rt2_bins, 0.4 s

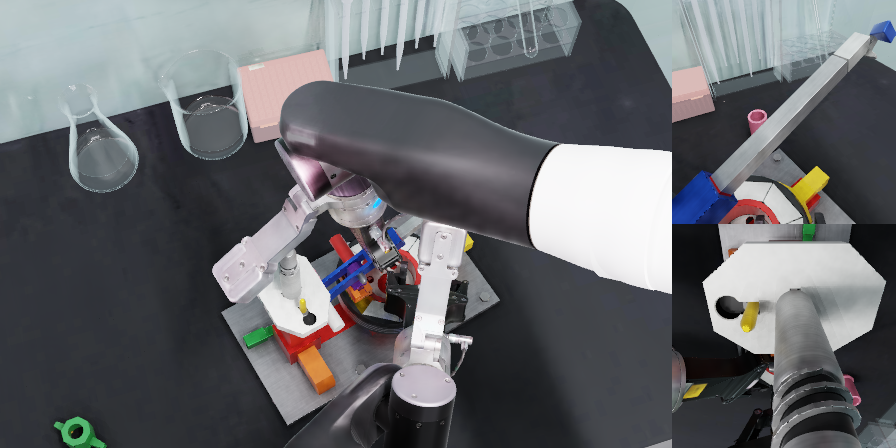R 497 -47 154, 5 -16 -99, 95 31 0, 18. L 491 -113 53, 76 -30 -58, -36 -93 0, 48. Camera 93 86 1089, 42 -10 -90, -23 -97 0

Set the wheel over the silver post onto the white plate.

0 128 128 128 128 128 128 255 128 128 128 128 128 128 242
